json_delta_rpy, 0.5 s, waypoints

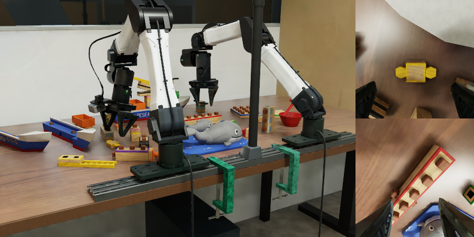R 433 -122 84, -7 -1 -100, -78 -62 6, 53. L 319 288 58, -6 25 -97, 98 22 -1, 90. Camera -784 651 379, 86 -46 -24, -47 -88 0

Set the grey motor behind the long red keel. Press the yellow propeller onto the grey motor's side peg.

{"right": {"position": {"x": -5.7, "y": -45.8, "z": 16.6}, "rotation": {"roll": 0.9, "pitch": -2.4, "yaw": 27.4}, "grip": 0.56}, "left": {"position": {"x": -0.1, "y": 0.2, "z": 0.2}, "grip": 0.93}}
